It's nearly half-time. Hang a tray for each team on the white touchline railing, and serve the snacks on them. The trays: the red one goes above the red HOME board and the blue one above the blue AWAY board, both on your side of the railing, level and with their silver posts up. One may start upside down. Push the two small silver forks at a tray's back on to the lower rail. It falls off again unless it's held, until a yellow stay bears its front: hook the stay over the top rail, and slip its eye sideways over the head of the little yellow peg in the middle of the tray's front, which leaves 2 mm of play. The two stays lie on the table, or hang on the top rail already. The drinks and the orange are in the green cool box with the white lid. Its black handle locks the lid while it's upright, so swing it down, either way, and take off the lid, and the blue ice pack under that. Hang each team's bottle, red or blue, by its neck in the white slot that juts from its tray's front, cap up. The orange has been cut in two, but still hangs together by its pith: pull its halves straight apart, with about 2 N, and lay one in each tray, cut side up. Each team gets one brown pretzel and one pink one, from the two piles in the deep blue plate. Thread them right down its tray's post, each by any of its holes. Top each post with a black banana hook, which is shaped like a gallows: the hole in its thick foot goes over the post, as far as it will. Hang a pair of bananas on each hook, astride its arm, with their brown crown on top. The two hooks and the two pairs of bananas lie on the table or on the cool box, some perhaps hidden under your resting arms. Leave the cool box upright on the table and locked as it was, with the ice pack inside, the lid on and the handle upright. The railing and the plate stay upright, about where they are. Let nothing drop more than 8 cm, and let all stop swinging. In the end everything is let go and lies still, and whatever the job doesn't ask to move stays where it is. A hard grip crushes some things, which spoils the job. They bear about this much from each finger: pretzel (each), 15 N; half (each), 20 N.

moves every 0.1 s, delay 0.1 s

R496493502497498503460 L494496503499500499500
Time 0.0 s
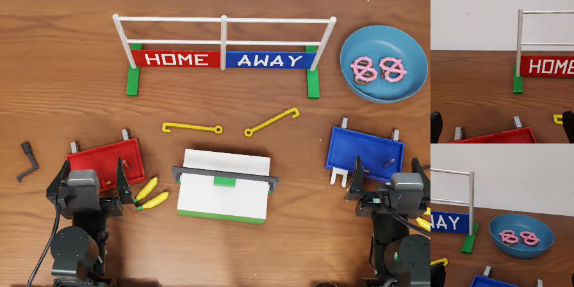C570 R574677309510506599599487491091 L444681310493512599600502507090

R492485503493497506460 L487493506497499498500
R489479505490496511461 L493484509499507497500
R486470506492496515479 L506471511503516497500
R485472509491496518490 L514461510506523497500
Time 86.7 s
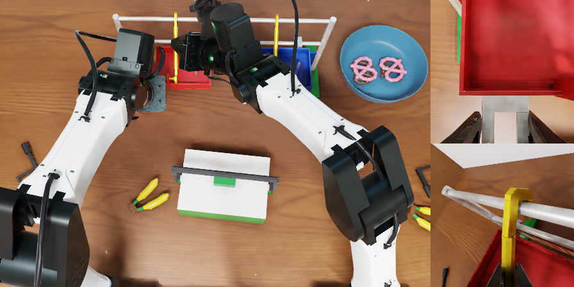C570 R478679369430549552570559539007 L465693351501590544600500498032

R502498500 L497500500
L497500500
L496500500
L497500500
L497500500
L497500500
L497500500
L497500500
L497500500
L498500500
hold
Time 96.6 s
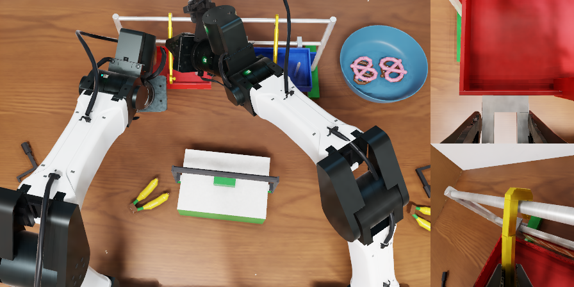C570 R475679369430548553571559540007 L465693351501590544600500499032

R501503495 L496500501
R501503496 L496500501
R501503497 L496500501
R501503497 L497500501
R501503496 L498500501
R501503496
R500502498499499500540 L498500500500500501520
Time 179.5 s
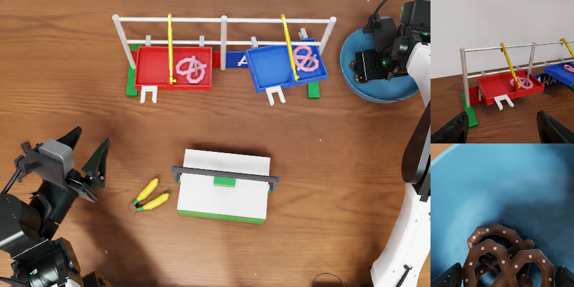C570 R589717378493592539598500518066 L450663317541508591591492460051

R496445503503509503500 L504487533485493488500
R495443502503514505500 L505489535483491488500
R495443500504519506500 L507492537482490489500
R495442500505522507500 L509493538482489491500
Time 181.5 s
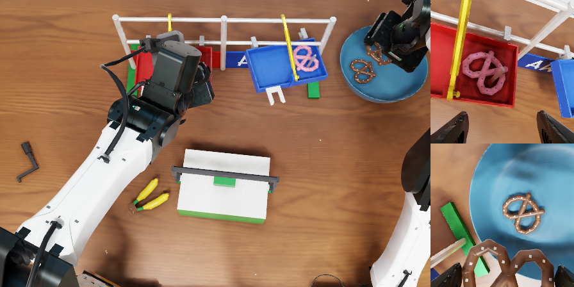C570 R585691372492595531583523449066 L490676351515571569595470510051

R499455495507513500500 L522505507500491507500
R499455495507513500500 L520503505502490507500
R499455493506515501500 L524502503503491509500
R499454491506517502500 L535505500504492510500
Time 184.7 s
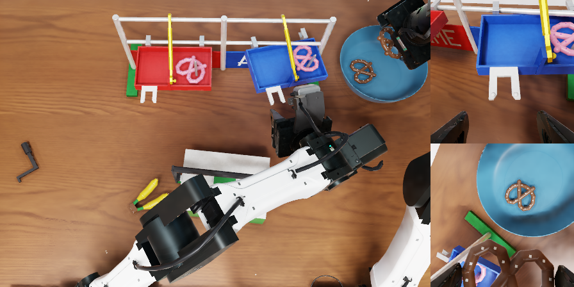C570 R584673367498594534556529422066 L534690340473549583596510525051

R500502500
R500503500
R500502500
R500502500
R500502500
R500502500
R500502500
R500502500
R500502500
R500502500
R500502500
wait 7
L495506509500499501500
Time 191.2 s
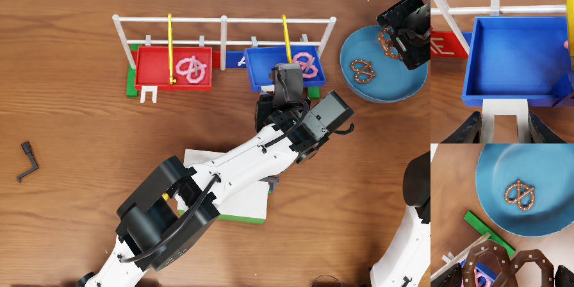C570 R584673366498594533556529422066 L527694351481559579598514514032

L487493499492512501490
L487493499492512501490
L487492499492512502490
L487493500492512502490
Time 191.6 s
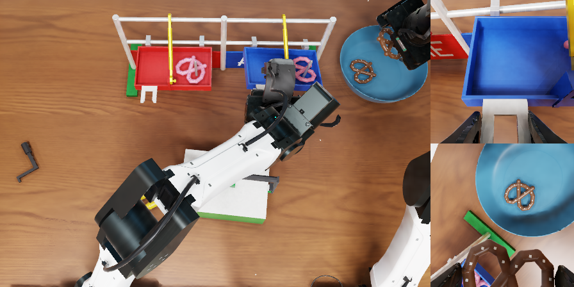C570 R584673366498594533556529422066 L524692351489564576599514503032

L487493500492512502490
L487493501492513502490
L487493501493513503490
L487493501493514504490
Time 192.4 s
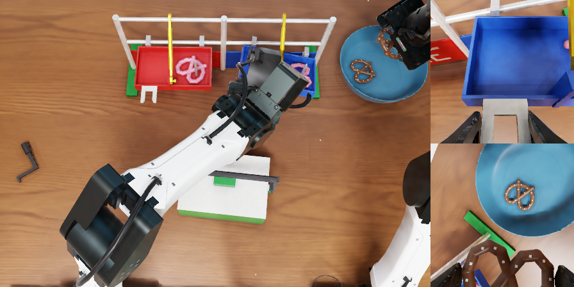C570 R584673366498594533556529422066 L518689351505572569598509483032

L487500500499503492490
L488499500499501492490
L491500499499499494490
L494500498500498496490
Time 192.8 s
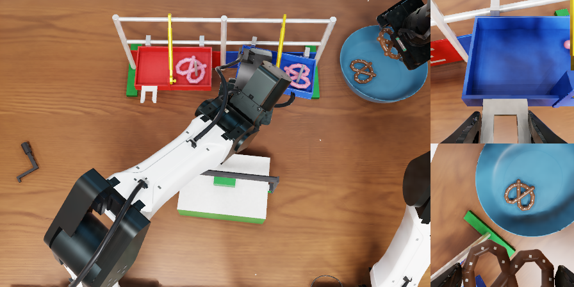C570 R584673366498594533556529422066 L517689351512571569598503479032

L494500498500498497490
L494500498499498497490
L494499498499498498490
L494499498499498498490
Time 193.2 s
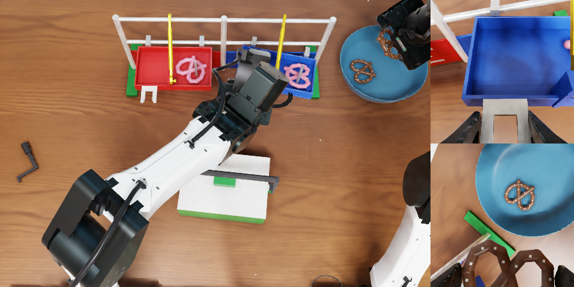C570 R584673366498594533556529422066 L517689351513571569598502479032

L495499498499498497490
L494499498499498498490
L495499498499498498490
L496499498
L498499498
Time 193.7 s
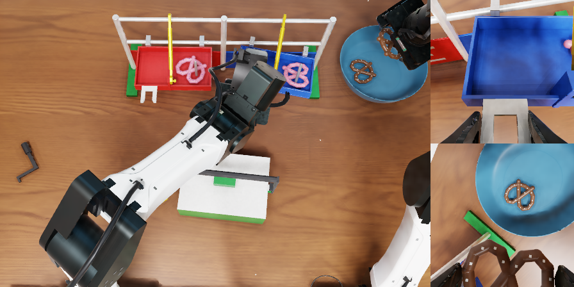C570 R584673366498594533556529422066 L516689351514571569598500480032

hold
hold
hold
hold
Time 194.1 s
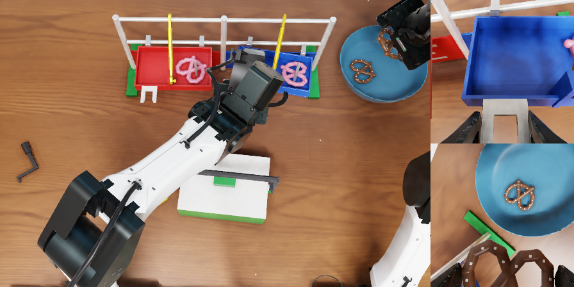C570 R584673366498594533556529422066 L515689351513571569598500481032

hold
L502501499502499499490
L502502499503498498490
L503503500503497498490
L503503500503497498490
L504503500504496499490
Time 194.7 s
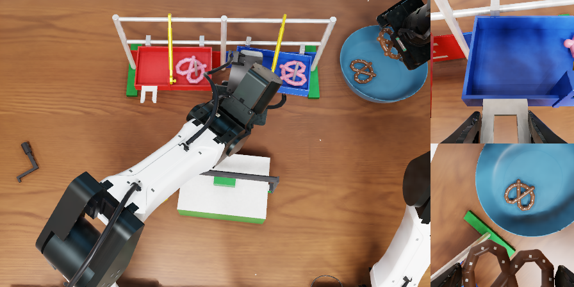C570 R584673366498594533556529422066 L515690351514570570599498483032

L505503500504496499490
L505503500504496500490
L506503501504497500490
L507503501504497500490
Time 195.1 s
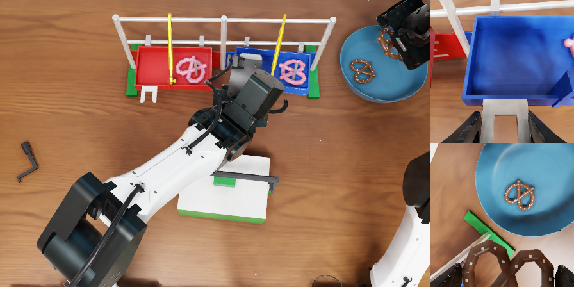C570 R584673366498594533556529422066 L515691351512568572599497487032

L507503502504497500490
L508503502504496501490
L509504503504496501490
L511504503505496501490
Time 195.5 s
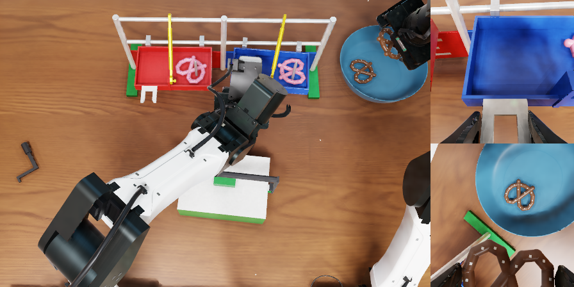C570 R584673366498594533556529422066 L515691350509567574599497490032

L512505504506496501490
L512506504506496501490
L512506504507496501490
L512506504507496501490
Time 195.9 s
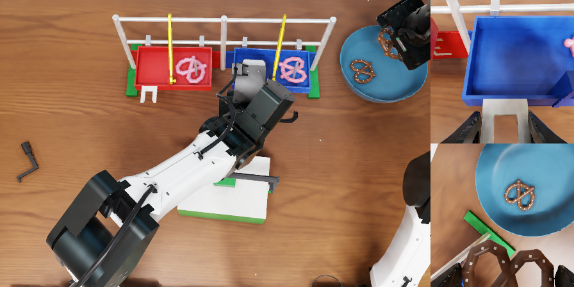C570 R584673366498594533556529422066 L516692350506564577600498494032

L511506503507495501490
L509504503505496501490
L508503503504498501490
L507502503
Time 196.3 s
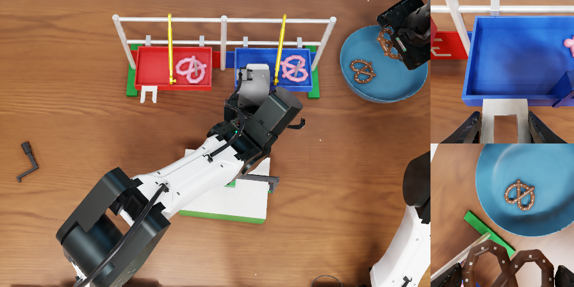C570 R584673366498594533556529422066 L518694350502560580600499498032

L507501503
L507501503
L507502503
L506501502
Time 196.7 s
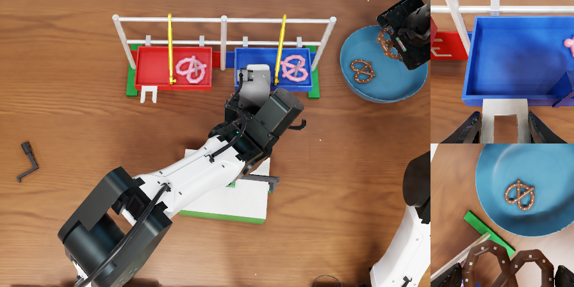C570 R584673366498594533556529422066 L518694351501559580600499499032

L505500502
L504499502
L504499502
L503499502
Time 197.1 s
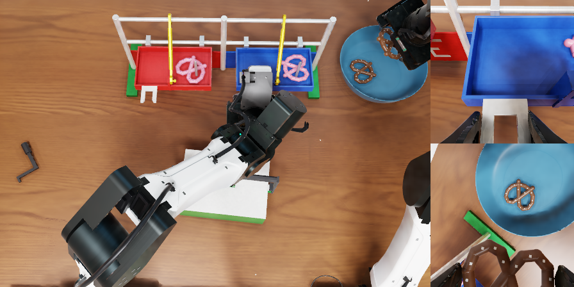C570 R584673366498594533556529422066 L519694351501558581600500500032

L503499502
L503499502
L503499501
L503499500500500500490
L505499500
L507499500
L507498501
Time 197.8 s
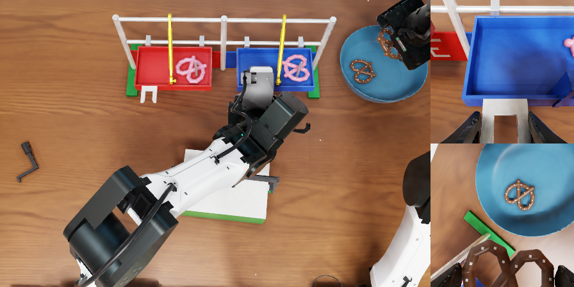C570 R584673366498594533556529422066 L519694350500558582600500500032

L506498500
L504498500
L503498500
L502498500
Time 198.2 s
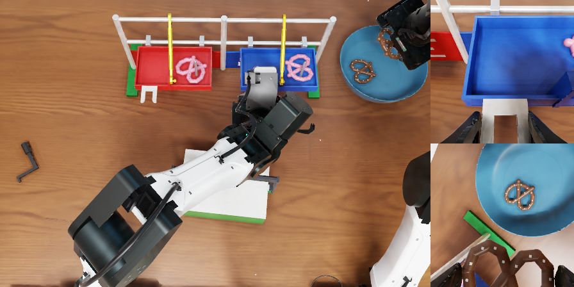C570 R584673366498594533556529422066 L521695350500558582600500500032

L501498500
L501498500
L501498500
L501498500
hold
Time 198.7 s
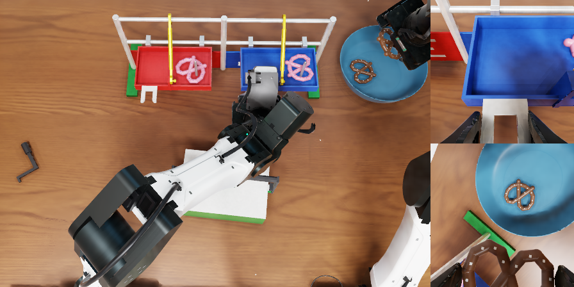C570 R584673366498594533556529422066 L521694350500558581600500500032

hold
hold
R486501495499501500500 L501499500500500499520
R472502489498503499500 L501499500500500500520
R465500487498504499500 L501499500500500500517
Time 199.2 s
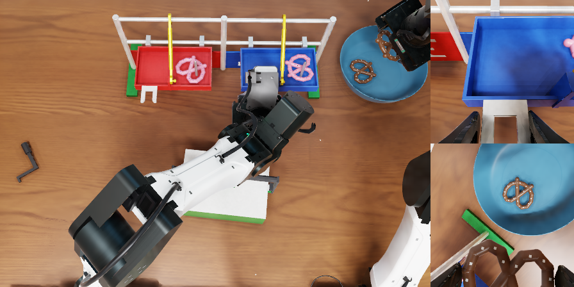C570 R583676366497595530556527422066 L521694351500558581600500500042

R462489487502510497500 L502492492501501499500
R465480487506517495500 L504485484501502498500
R480478490506516495500 L503485485
R480479495508519495500 L489478486501498497500
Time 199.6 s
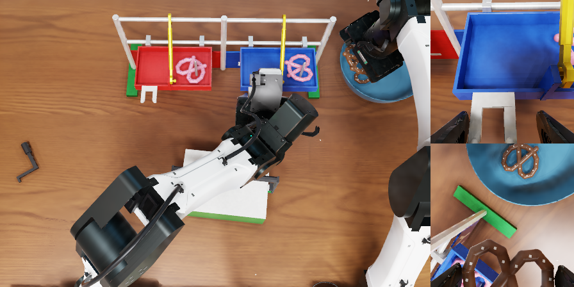C570 R568680362500597526553522418066 L523694349502559581600501498051

R478482499509522495500 L476474487501495497500
R471482503510525495500 L466474489501495496500
R465480508512526495500 L460477493500494495500
R480480509511521496500 L467488496499496497500
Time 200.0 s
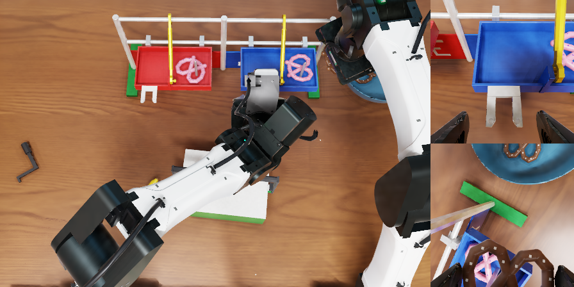C570 R557678361509595529541523412066 L520687345502558581600498499051

R486487510510522496500 L462492501498496496500
R485496507507523495500 L458493502498497495500
R489497507507519495500 L463493501498498495500
R487499508509516496500 L463489500500500494500
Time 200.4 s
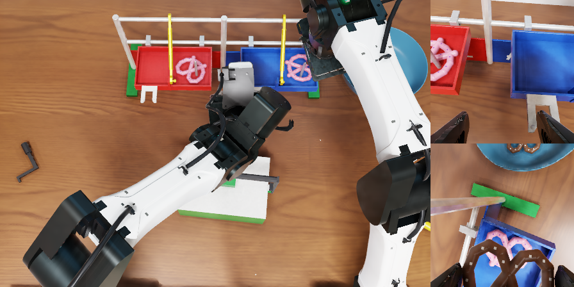C570 R548678363519593531525526407066 L507683347500560580600493505051

R491498509510515497500 L462490499500502493500
R493499509510514497500 L459492499499502494500
R496499508508512498500 L459490497500503493500
R501497507507510498500 L460490495501504493500
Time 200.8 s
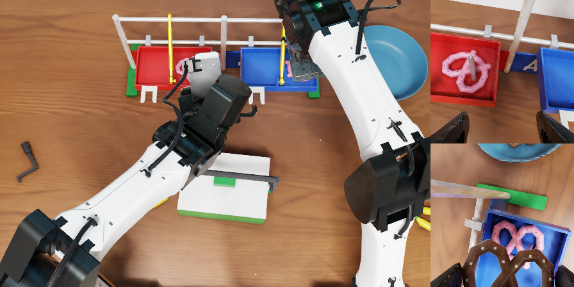C570 R545679364523591534517531406066 L497680349504559581599486505051

R504495507506508498500 L460492493501504493500
R504494506505506498500 L461491491502505494500
R503495505504504498500 L461492488503506494500
R502494505504503498500 L463493487503506494500
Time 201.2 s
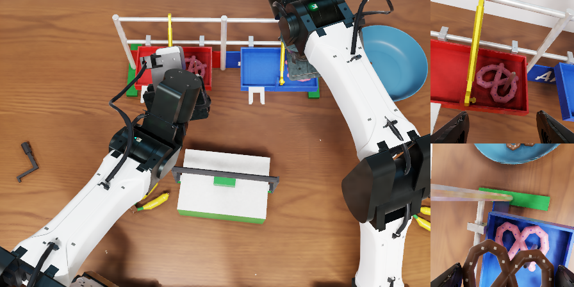C570 R545679365526590535512533406066 L483675349509556582597478505051

R502494504504503498500 L464493484505507495500
R502494504504503498500 L465494481506508495500
R501495504504502499500 L468496480506508496500
R500495503 L470495478508508497500
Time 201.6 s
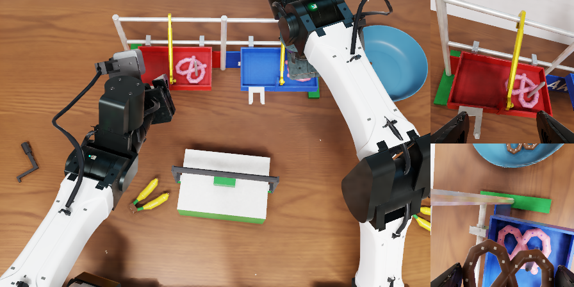C570 R546679366527589537510535407066 L469671346514550586596471502051

R500497501 L471495475509509498500
R500498499 L474497474509509498500
R499498499 L478495470512511500500
R499498499 L481495465515513502500
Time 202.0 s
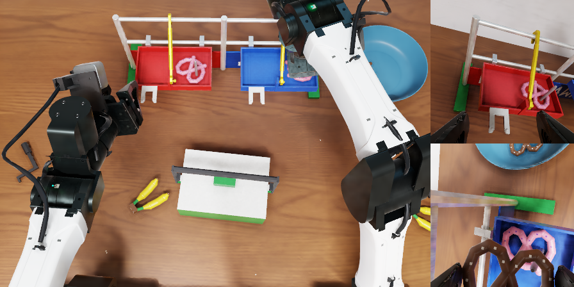C570 R546678366528588538510537407066 L456666340518538591595468494051

L489498469512513503500
L494499467513514505500
L495502465515515507500
L498504470512512506500
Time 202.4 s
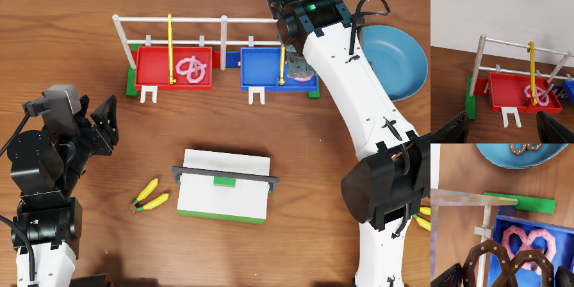C570 R546678366528588538510537408066 L448662331524522595595474482051

L503506471510512508500
L504508472510511508500
L501510473510510508500
L504509479507509506500
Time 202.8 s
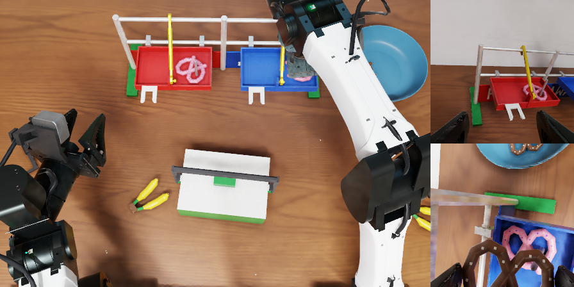C570 R546678366528588538510537408066 L446661324529513595595483474051

L505510482506508506500
L505512483505506506500
L504513484505505506500
L503512485504504505500
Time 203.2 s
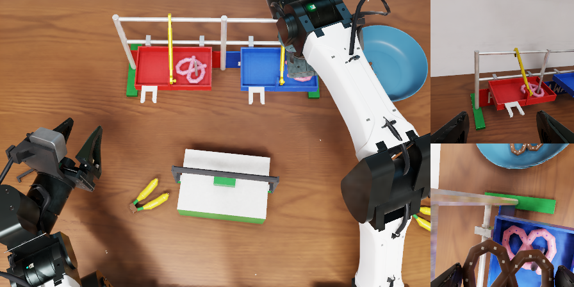C570 R546678366528588538510537408066 L446660319533507594594491468051

L502512486504504505500
L502512486504503505500
L502512487504503504500
L503511490502503503500
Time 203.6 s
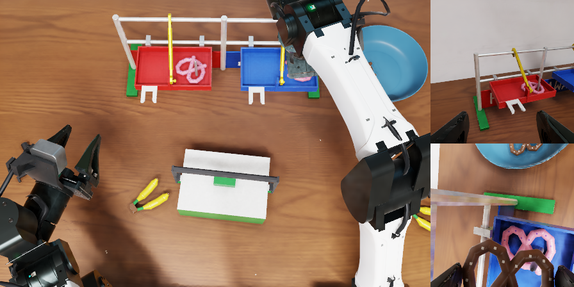C570 R546678366528588538510537407066 L445661316534504594594497466051

L503511493
L503511495
L502511495
L502511495
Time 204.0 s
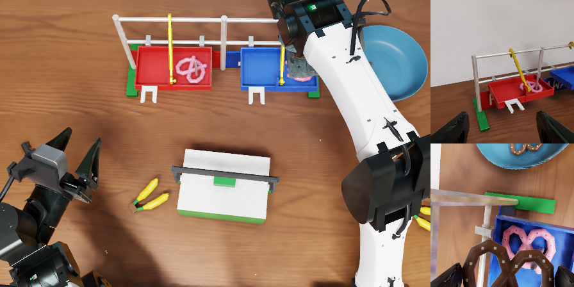C570 R546678366528588538510537408066 L446661315536503593593500464051

L501511496
L501509497
L500505498
L500502499
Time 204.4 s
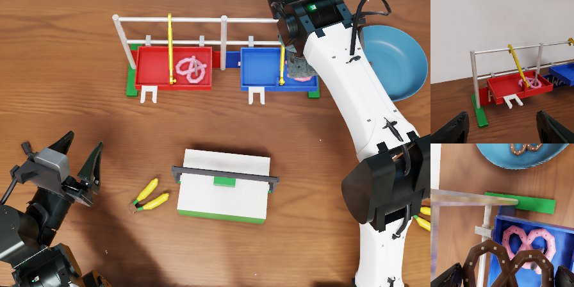C570 R546678366528588538510537408066 L446663314536504593593499464051

hold
hold
hold
hold
